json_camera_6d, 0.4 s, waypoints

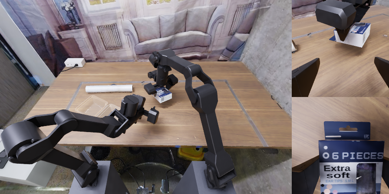R 84 -24 786, 0 64 77, 87 -38 31, 72. L 1 40 691, 46 -32 83, 87 34 -35, 86. Camera 631, -2 -69 -72
{"right": {"position": [0.084, -0.024, 0.786], "rotation": [-0.488, -0.669, 0.561, 0.873, -0.377, 0.310], "gripper": 0.072}, "left": {"position": [0.001, 0.040, 0.691], "rotation": [0.170, -0.885, -0.433, 0.874, 0.338, -0.349], "gripper": 0.086}}

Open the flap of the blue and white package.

{"right": {"position": [0.083, -0.023, 0.775], "rotation": [0.184, -0.801, 0.570, 0.976, 0.082, -0.200], "gripper": 0.031}, "left": {"position": [0.034, 0.043, 0.715], "rotation": [0.164, -0.884, -0.438, 0.872, 0.338, -0.355], "gripper": 0.086}}
